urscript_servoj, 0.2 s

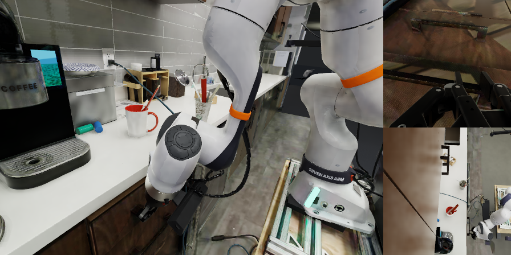R joints 55 30 -13 -132 -70 160 107, 388 323 88, 38 -18 -91, -4 98 -21, 29. Camera 91 629 554, 47 -78 -40, -83 -55 9
servoj([0.9653, 0.5179, -0.2247, -2.3060, -1.2228, 2.7888, 1.8661])
rq_move(172)

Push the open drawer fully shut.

servoj([0.9371, 0.5568, -0.2193, -2.2582, -1.1908, 2.7956, 1.8263])
rq_move(174)
